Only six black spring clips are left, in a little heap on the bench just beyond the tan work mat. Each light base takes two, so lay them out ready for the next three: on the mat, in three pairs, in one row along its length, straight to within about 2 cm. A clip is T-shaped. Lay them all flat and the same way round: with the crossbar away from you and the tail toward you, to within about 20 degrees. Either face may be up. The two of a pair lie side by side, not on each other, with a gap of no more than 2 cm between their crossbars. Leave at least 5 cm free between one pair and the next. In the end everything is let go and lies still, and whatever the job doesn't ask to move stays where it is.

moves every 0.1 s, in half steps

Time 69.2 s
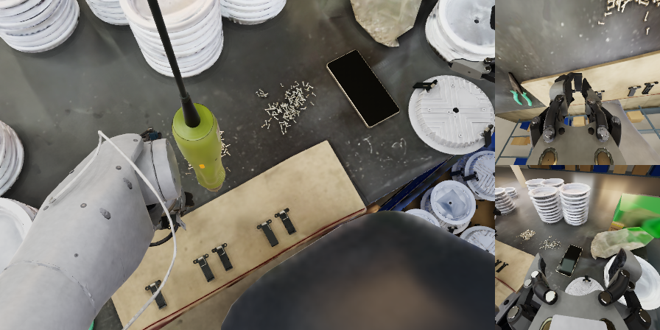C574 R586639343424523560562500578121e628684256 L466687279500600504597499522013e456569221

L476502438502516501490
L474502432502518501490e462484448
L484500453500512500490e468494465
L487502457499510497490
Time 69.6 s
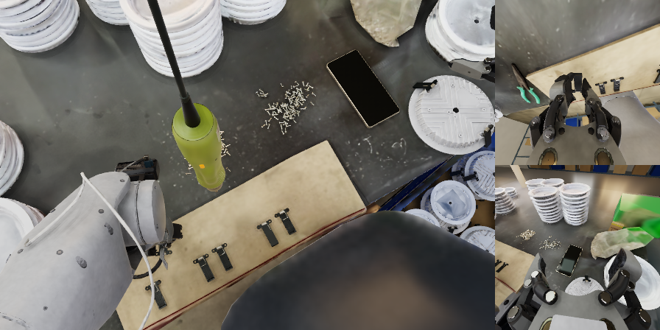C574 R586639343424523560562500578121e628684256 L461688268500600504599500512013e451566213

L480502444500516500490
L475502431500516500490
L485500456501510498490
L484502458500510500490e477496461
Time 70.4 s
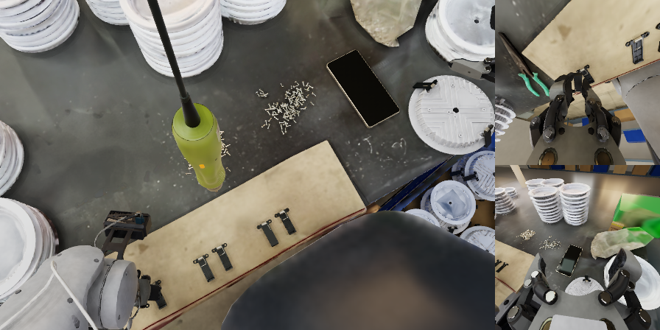C574 R586639343424523560562500578121e628684256 L454689247501600504600499492013e444563197

L480502447502520501490
L483502446500516500490e481502445
L492500473501554498490e474510464
L500500496501594498490
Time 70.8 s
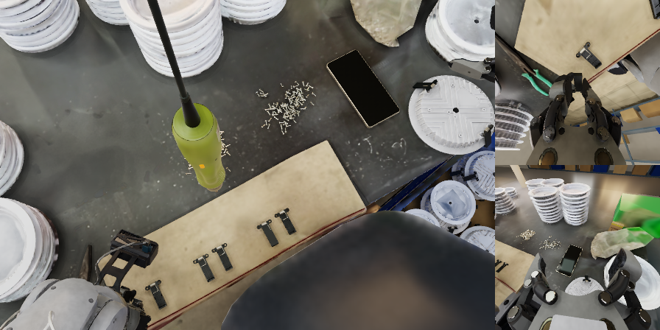C574 R586639343424523560562500578121e628684256 L450689239502600504590500457013e440565188

L500500500500604500490
L502500501500606500490e453530482
L504500502501608498490e437544474
L507500504502608496490
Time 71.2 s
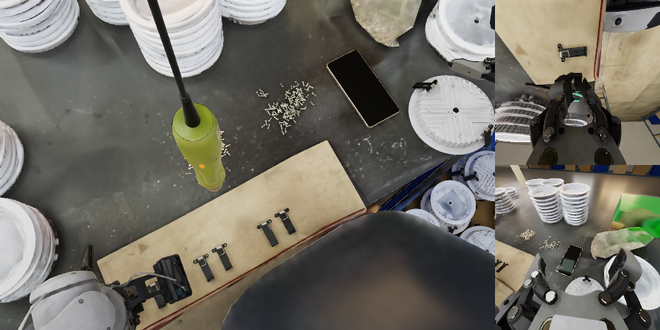C574 R586639343424523560562500578121e628684256 L450689239503600501530500405013e431571184

L505500503501606498490
L506502501499606497490
L508502502500604496490
L508500502500608496490
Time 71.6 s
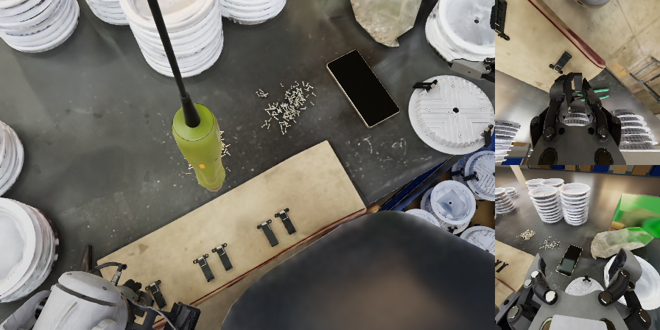C574 R586639343424523560562500578121e628684256 L452689241505600499461501408013e421581180

L500500496499622502490
L497500489496638503490
L494514486495610504490e530462520
L486526475491578509490e531464532
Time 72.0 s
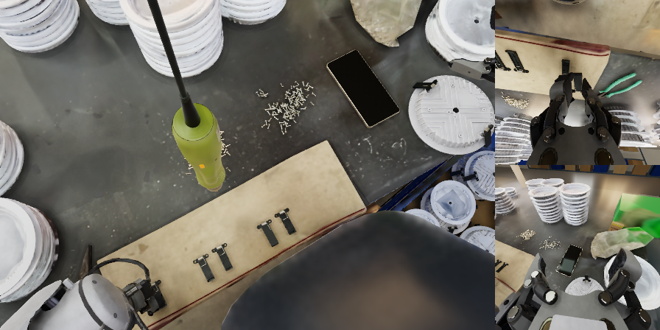C574 R586639343424523560562500578121e628684256 L453691242504600500417504444013e422580181

L484528474489538508490e520476531
L493522487494506503490
L500516496
L502512496
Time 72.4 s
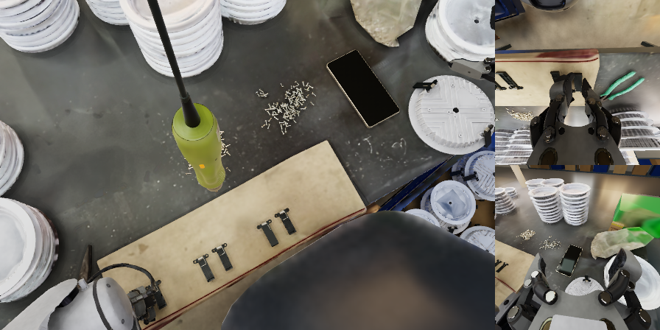C574 R586639343424523560562500578121e628684256 L452695240502600496412499452013e424577186

L501508498500500500514e512488511
L501504498500500500509e517484511
L497480496499500502506
L499458497
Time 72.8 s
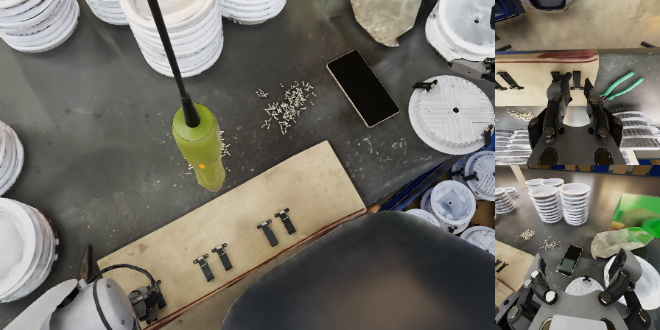C574 R586639343424523560562500578121e628684256 L452693239502600496412499453021e427575186

L499468502
L499488502
hold
hold
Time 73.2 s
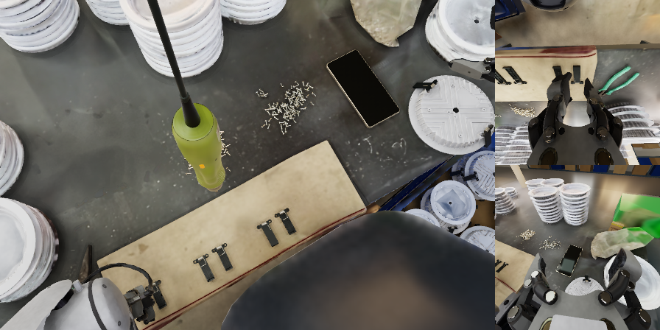C574 R586639343424523560562500578121e628684256 L452690240501600496412499453021e428573183

hold
L495474504
L490448511
L470430536
L455426551
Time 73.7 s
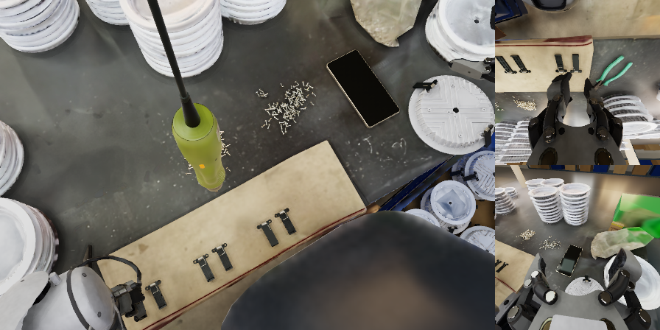C574 R586639343424523560562500578121e628684256 L449680243502600495412500453021e431570180

L447428558
L448430556
L456444545
L465458536
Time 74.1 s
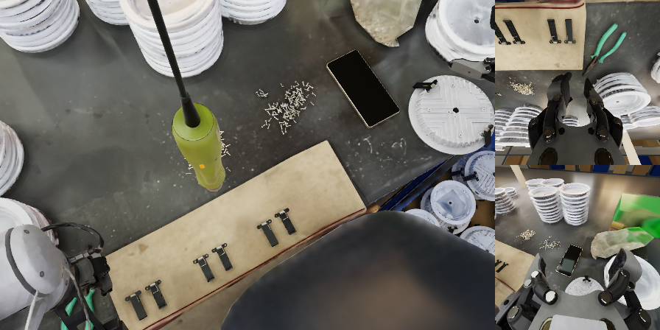C574 R586639343424523560562500578121e628684256 L439667253502600496412499452021e435568181

L483478520
L494494508
hold
hold
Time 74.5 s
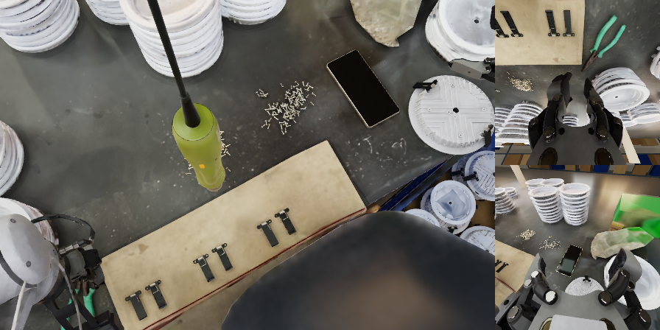C574 R586639343424523560562500578121e628684256 L438665254501600496412499452021e435567182

hold
hold
hold
hold
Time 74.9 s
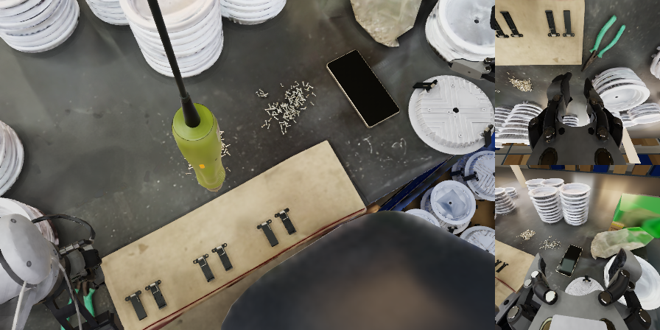C574 R586639343424523560562500578121e628684256 L438666254501600496412499452021e435567182

hold
hold
hold
hold
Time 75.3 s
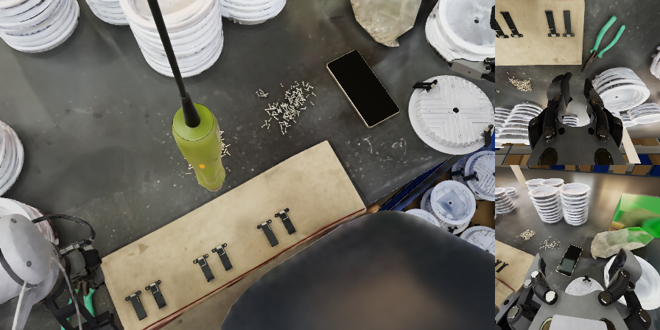C574 R586639343424523560562500578121e628684256 L438666254501600496412499452021e435567182

hold
hold
hold
hold
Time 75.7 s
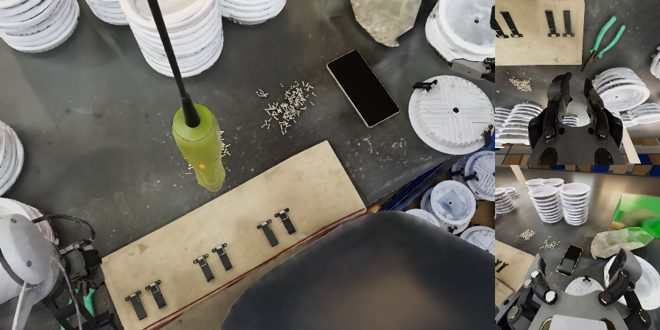C574 R586639343424523560562500578121e628684256 L438666254501600496412499452021e435567182

done
